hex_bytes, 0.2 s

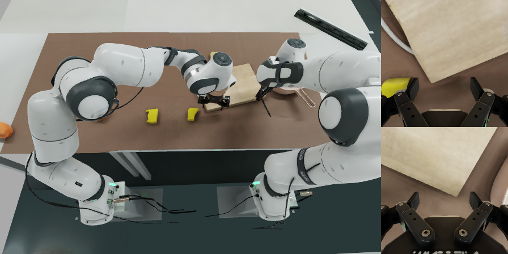R 398 883 607, -3 100 0, 76 2 65, 88. L 129 887 532, 2 100 2, 99 -2 -15, 87. Camera 920, 2 90 43, 100 -2 0

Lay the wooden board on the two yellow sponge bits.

80380583E8008008000057F9801841800800800000
